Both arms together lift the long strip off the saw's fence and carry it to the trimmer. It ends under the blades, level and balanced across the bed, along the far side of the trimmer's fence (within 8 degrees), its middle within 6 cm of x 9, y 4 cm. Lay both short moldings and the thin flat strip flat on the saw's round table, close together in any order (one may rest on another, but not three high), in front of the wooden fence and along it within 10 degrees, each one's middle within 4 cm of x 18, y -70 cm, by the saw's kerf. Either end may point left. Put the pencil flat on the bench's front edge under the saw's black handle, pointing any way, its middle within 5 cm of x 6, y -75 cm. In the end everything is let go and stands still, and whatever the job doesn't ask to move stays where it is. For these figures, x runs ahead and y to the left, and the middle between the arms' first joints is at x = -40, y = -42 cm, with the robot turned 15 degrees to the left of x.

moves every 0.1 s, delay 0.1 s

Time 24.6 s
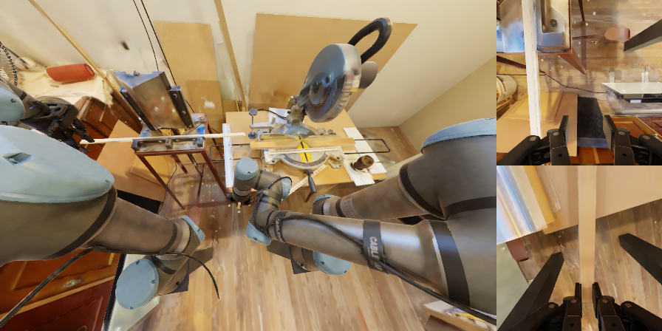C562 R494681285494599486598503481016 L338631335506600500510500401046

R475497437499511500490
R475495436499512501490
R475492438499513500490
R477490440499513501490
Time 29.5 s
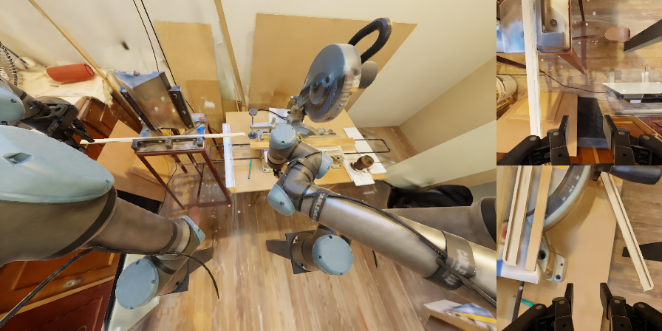C562 R538659323521597513530506405036 L338631335506600500510500401046

R490521436509487476500
R493523441509488477500
R494524444509488478500
R499524458507490482500
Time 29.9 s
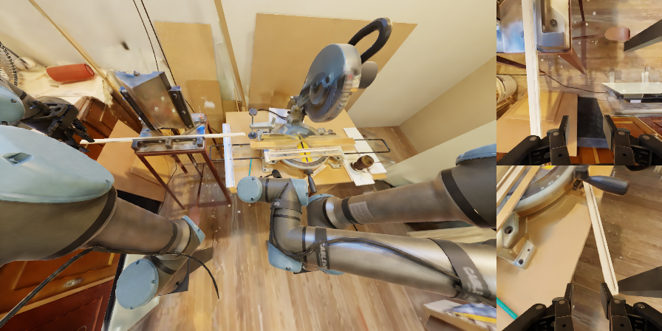C562 R534667300546584528547504412036 L338631335506600500510500401046

R501523468506492486500
R507521482503495490500
R509521488503496492500
R513521498501498495500
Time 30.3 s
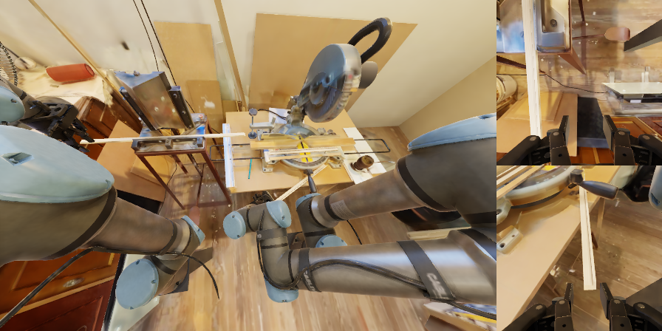C562 R535676289556573539556501417036 L338631335506600500510500401046

R515523503501499497500
R510515505
R505506503
hold
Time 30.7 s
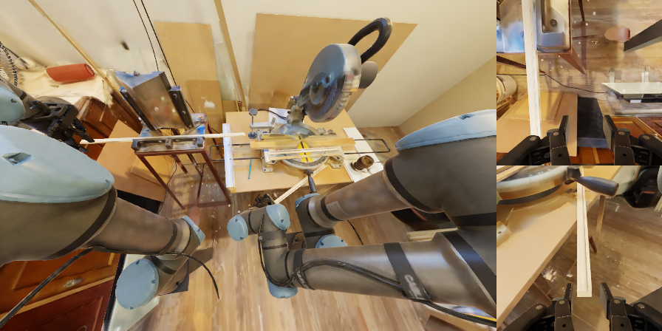C562 R539682290558571540557499418036 L338631335506600500510500401046

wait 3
R500500501
R501500503
R507507507
R513515510
R515518511
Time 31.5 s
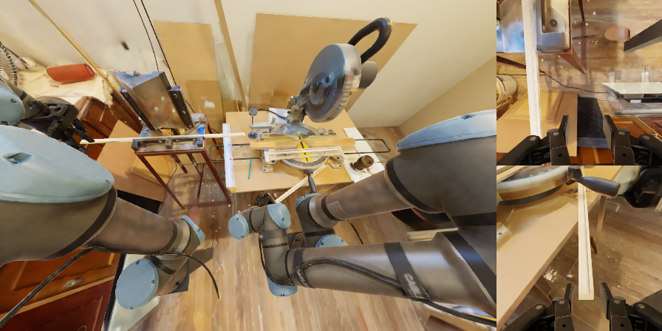C562 R541683291558571540557500418036 L338631335506600500510500401046

R513516509
R508509506
R505505503
R501501501500500500463
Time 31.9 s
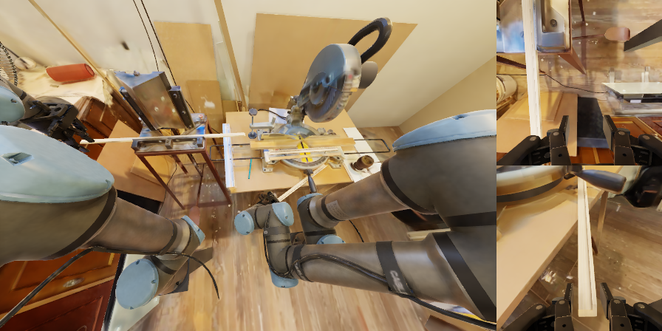C562 R545688294558571540557500418036 L338631335506600500510500401046

R501501500500500500463
R501500500500500500465
R501500500500500500478
R500500500500500500478
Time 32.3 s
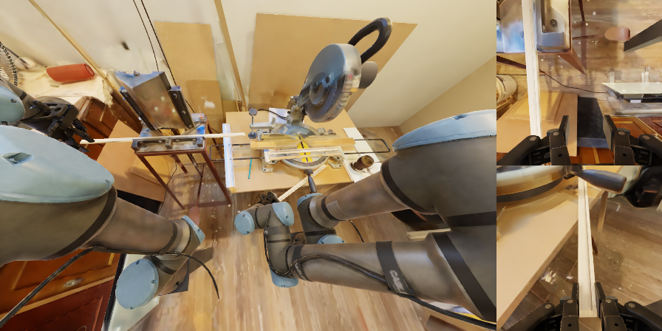C562 R545688294558571540557500418022 L338631335506600500510500401046

R500500500500500500478
hold
R502499496501502499490
R503497492501504498490
R504499488502506498490
R504502488502507498490
R507506485502510497490
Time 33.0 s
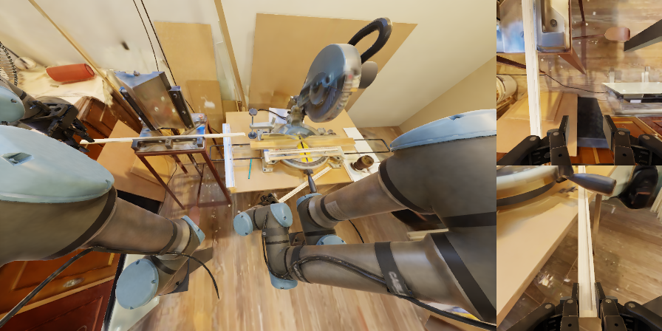C562 R546688292562569538553500415022 L338631335506600500510500401046

R509507482502513496490
R510504483502517497490
R511501486502519498490
R507487497501519498490
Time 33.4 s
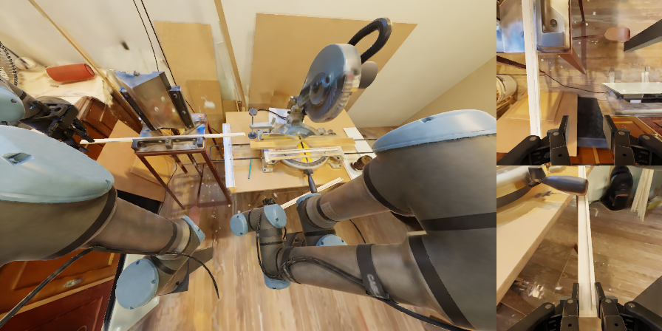C562 R549690286570565528537500407021 L338631335506600500510500401046

R504475505501518498490
R497459525501515498490
R495451538501513499490
R491452555500508500490
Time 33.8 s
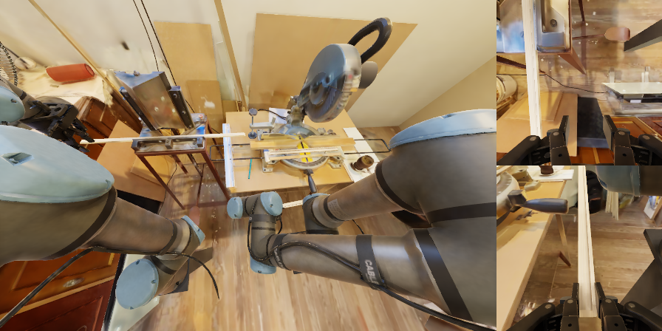C562 R551680290576563513516501401021 L338631335506600500510500401046

R491458561500505502490
R491466567499502503490
R491469569499502503490
R491474571499501503490
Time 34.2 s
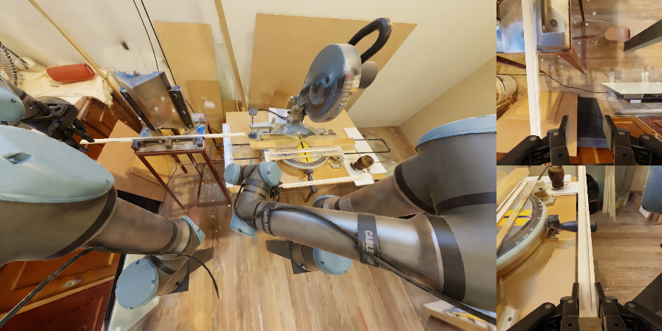C562 R548665312576565508510501401021 L338631335506600500510500401046

R491476572499500504490
R491483570499499504490
R491489568499499504490
R493502553500499503490
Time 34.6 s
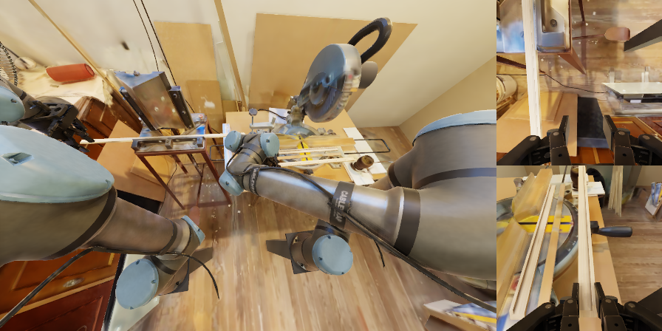C562 R545657338572569507510500401021 L338631335506600500510500401046

R495510540500500503490
R497519520
R498521512
R499520504
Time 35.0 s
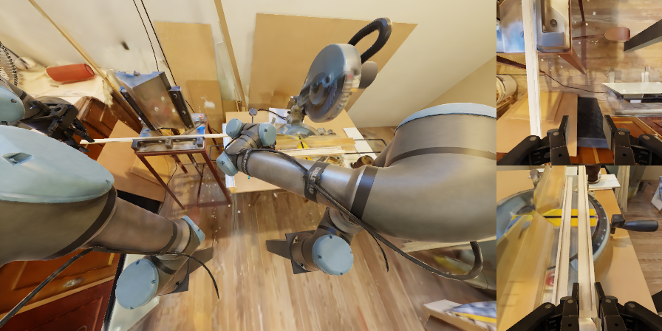C562 R543661351570571507510500401021 L338631335506600500510500401046

R500518502
R500512500
R501507500
R500502500500499500514
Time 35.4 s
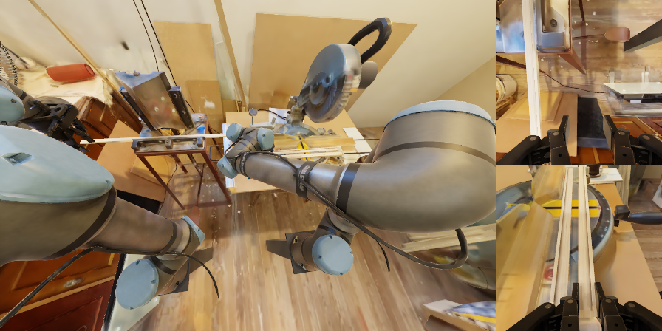C562 R543667352570571507510500401021 L338631335506600500510500401046

R500501500499499500509
R500500500499500500509
hold
hold
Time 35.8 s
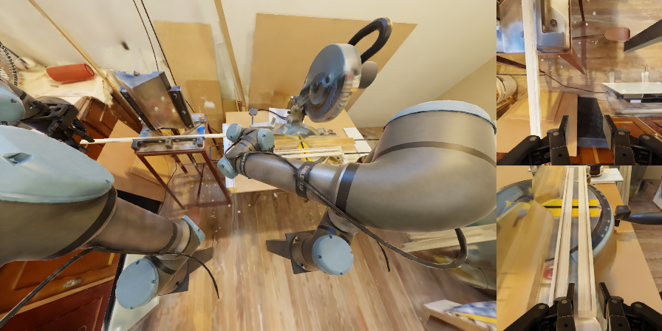C562 R543667352570571507511500401031 L338631335506600500510500401046

hold
hold
R492493499
R485485498
R473478494500495501500
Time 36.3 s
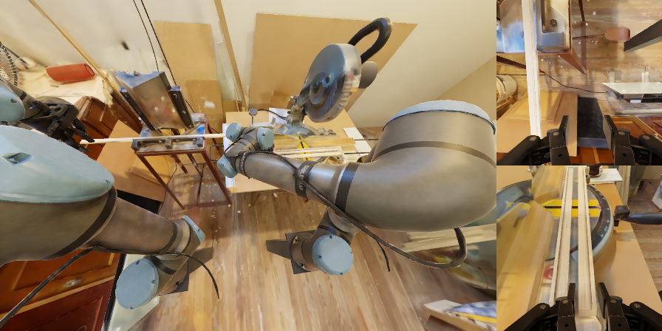C562 R542666352570571507510499401030 L338631335506600500510500401046

R468475491499491502500
R465481485497481503500
R468488482496475504500
R472498478495469505500
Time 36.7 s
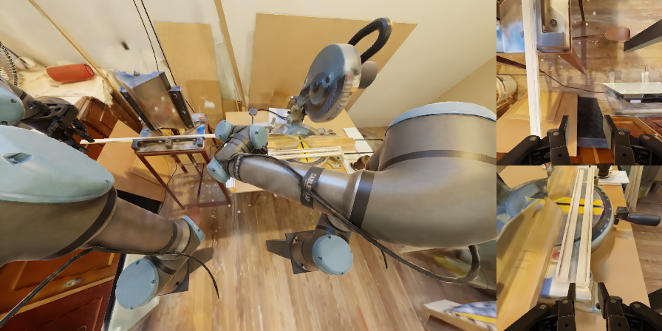C562 R530659348567573516525498403030 L338631335506600500510500401046

R476502479495469505500
R479507479495469505500
R481509480495469505500
R482510480495469505500
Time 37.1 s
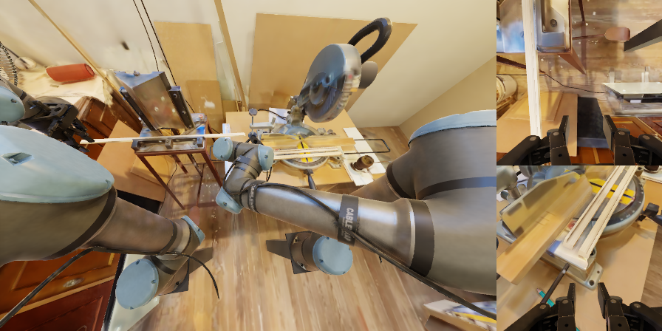C562 R521660340552578534561495421030 L338631335506600500510500401046

R482511480495469505500
R482513481495469505500
R482515481495469506500
R483520484495469505500
